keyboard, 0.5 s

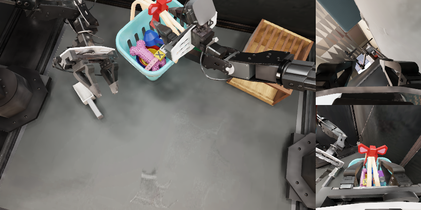R 11 491 376, -68 20 70, 72 0 70, 55. L -131 533 197, 36 28 -89, 51 74 44, 59. Camera 700, -1 96 29, 100 1 0

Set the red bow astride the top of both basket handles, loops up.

R> d51 r28 s44
